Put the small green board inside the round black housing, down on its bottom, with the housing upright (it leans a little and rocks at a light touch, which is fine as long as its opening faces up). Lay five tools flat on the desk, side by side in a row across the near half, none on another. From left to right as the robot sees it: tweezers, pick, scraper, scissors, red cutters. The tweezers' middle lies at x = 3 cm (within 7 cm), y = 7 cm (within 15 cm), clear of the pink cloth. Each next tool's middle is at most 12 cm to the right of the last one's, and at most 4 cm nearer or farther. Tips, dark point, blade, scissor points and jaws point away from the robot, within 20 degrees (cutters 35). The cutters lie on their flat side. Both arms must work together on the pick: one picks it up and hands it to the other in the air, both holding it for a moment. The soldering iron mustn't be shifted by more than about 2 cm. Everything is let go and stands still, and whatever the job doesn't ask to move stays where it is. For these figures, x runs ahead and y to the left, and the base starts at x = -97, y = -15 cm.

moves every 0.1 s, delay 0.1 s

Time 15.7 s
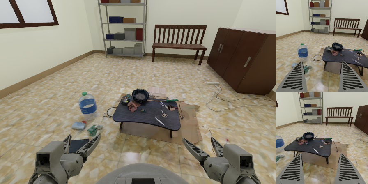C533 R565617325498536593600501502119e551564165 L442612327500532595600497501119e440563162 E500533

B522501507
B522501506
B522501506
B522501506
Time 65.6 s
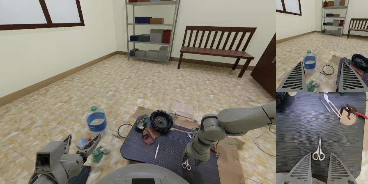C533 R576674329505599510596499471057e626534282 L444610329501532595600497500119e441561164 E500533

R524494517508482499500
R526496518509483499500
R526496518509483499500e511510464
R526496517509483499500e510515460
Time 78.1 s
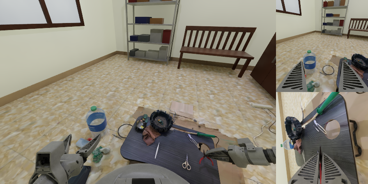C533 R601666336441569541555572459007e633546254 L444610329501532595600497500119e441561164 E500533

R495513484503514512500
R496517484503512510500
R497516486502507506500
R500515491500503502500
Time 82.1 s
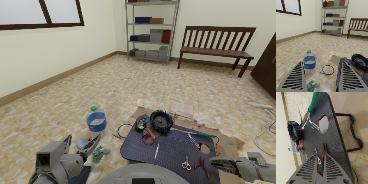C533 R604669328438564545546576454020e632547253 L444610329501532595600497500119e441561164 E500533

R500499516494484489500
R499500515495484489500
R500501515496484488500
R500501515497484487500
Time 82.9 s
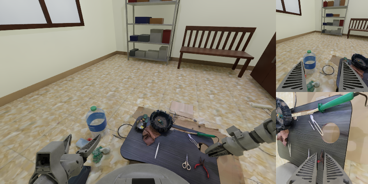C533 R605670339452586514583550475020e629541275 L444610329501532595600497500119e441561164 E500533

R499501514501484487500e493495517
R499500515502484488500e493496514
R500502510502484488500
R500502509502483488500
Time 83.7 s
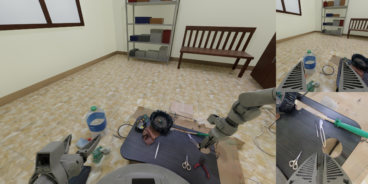C533 R605671350479598505596519518020e623535287 L444610329501532595600497500119e441561164 E500533

R501501506503491495500
R504502506503490494500
R502501507504490493500
R502501503502494496500
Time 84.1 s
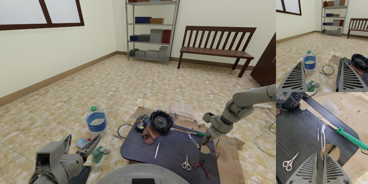C533 R605671354486599508594510532020e623533288 L444610329501532595600497500119e441561164 E500533

R501501502502495497500e501502498
R503502503503493496500e502502497
R501502503503493496500
R501502504503493496500
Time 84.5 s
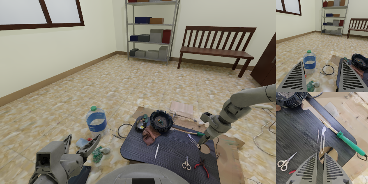C533 R605672356490599511591504541020e623533288 L444610329501532595600497500119e441561164 E500533

R502501504503494496500
R502501500501497497500
R502501499
R503501498
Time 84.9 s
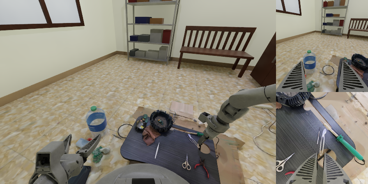C533 R604672358493599514589499546020e623532288 L444610329501532595600497500119e441561164 E500533

R503501497
R503501497
R503501497
R502500498
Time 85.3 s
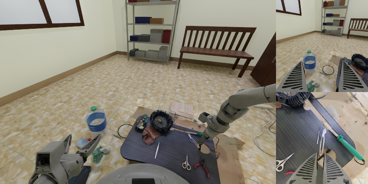C533 R605672357494599514589499546020e623532288 L444610329501532595600497500119e441561164 E500533

hold
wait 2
R497509504
R495518508500499500500
R491519512
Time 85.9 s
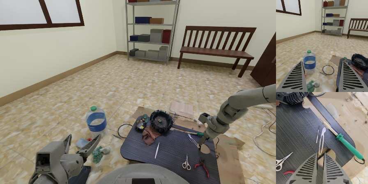C533 R605674358495599513589499546020e622533289 L444610329501532595600497500119e441561164 E500533

R490516511
R492511508
R494508504
R495504503
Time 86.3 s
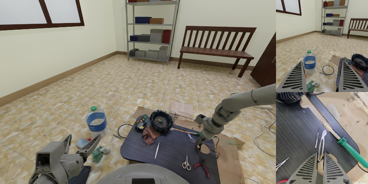C533 R604680360495599513588498547020e619537293 L444610329501532595600497500119e441561164 E500533

R495502504
R496501504
R496501504
R496501504
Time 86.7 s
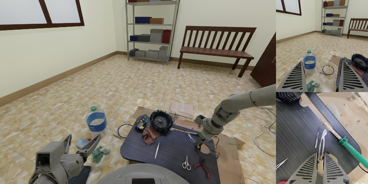C533 R604681360495599513588498547020e618538293 L444610329501532595600497500119e441561164 E500533

R495501504
R495500504
R495500504
R496500504
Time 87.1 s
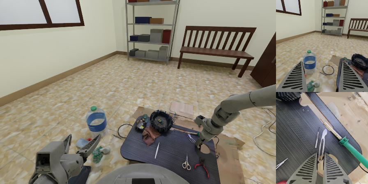C533 R604681360495599513588498547020e618538294 L444610329501532595600497500119e441561164 E500533

R496500504
R497501502
R498501501
hold
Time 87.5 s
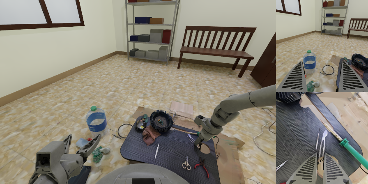C533 R603682361494599513588499547020e618539294 L444610329501532595600497500119e441561164 E500533

R499501501
R501501501
R503501500
R506500500500499500500
R508500500
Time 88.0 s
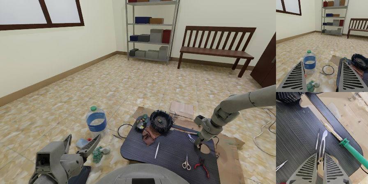C533 R603682361493599513588500547020e618539294 L444610329501532595600497500119e441561164 E500533

R511501498
R512502497500499499500
R513501497
R513501497
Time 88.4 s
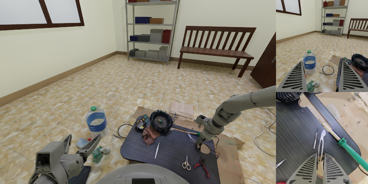C533 R605682361493599514588500548020e619539293 L444610329501532595600497500119e441561164 E500533

R512501498500499500500
R512500499
R513501498
R512501497
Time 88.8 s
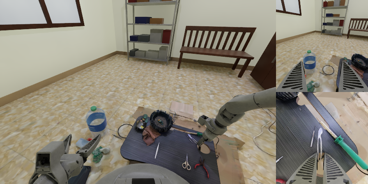C533 R608682361492599514587500549020e619539292 L444610329501532595600497500119e441561164 E500533

R509501497
R507501497500499499500
R506501498
R503501496
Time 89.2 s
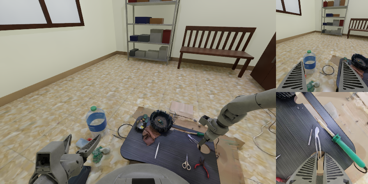C533 R610682361492599514587500549020e620539292 L444610329501532595600497500119e441561164 E500533

R499502495
R498502495e502504497
R499502496e501505497
R501503495
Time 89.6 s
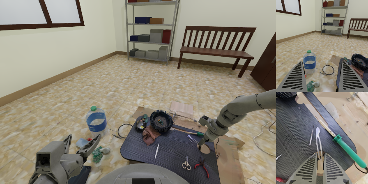C533 R609682361492599515587499549020e620540291 L444610329501532595600497500119e441561164 E500533

R503504495
R502503498
R502502498
hold
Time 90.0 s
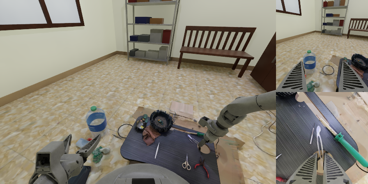C533 R609683359492599514587500549020e620540290 L444610329501532595600497500119e441561164 E500533

hold
hold
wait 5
R500500500499500500495
R500500500499500500495
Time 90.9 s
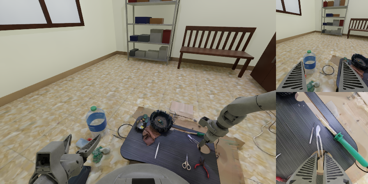C533 R610683359493599514587499549019e620540290 L444610329501532595600497500119e441561164 E500533

R500500500500500500494
R500500500500500500494
R500500500500500500495
R500500501500500500495
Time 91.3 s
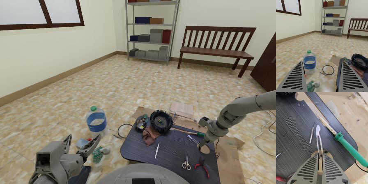C533 R610683359493599513587499549012e620540291 L444610329501532595600497500119e441561164 E500533

R500500501500500500495
R500500500500500500495
R499498500500500500507
R500496500
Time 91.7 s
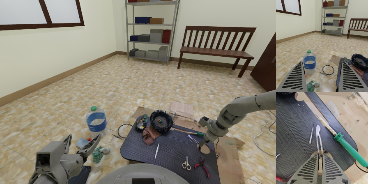C533 R610683360493599513587499549012e620540291 L444610329501532595600497500119e441561164 E500533

R500493500
R501490499
R502485498
R503481498
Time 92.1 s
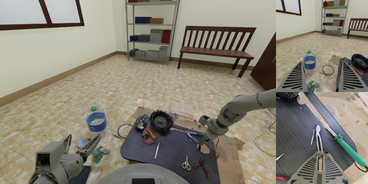C533 R609680360492599514587500549012e621539290 L444610329501532595600497500119e441561164 E500533

R503487500
R503495500
R503500498
R502500497
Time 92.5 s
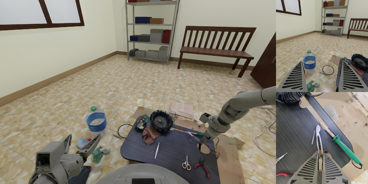C533 R609676360493599514587500549012e622536289 L444610329501532595600497500119e441561164 E500533

R502500497
R503501497
R502501498
hold
hold
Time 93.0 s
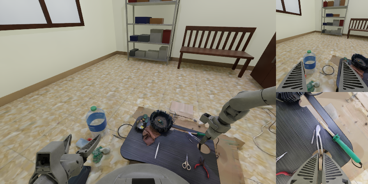C533 R609676360493599514587499549012e622536289 L444610329501532595600497500119e441561164 E500533

hold
R491494495500505500500
R481488489500510500500
R469490486500514501500
R465494487501516501500
R474498489500511501500
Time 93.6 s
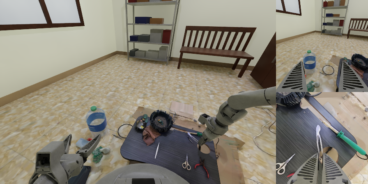C533 R602673355496599514594499535012e624535286 L444610329501532595600497500119e441561164 E500533

R474499488500511501500
R469499487500515501500
R473500489500512501500e503510492
R474500489501512501500e503512492
